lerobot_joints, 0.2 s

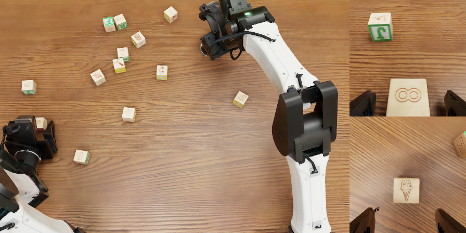R joints 16 139 121 -49 -8 -15, 537 -67 67, 35 24 -90, 55 -83 -1, 55. L joints 43 111 18 61 38 22, 317 403 19, 91 1 -41, 1 -100 0, 59. Camera 33 48 892, 33 -1 -94, 0 -100 1
{"right_j1.pos": 16.3, "right_j2.pos": 138.6, "right_j3.pos": 120.9, "right_j4.pos": -49.1, "right_j5.pos": -7.6, "right_j6.pos": -14.8, "right_grip.pos": 56, "left_j1.pos": 43.1, "left_j2.pos": 111.0, "left_j3.pos": 17.6, "left_j4.pos": 61.1, "left_j5.pos": 37.7, "left_j6.pos": 21.7, "left_grip.pos": 60}

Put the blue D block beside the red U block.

{"right_j1.pos": 16.4, "right_j2.pos": 139.6, "right_j3.pos": 121.5, "right_j4.pos": -47.9, "right_j5.pos": -7.2, "right_j6.pos": -14.8, "right_grip.pos": 55, "left_j1.pos": 43.3, "left_j2.pos": 111.9, "left_j3.pos": 17.4, "left_j4.pos": 62.9, "left_j5.pos": 37.8, "left_j6.pos": 21.8, "left_grip.pos": 16}
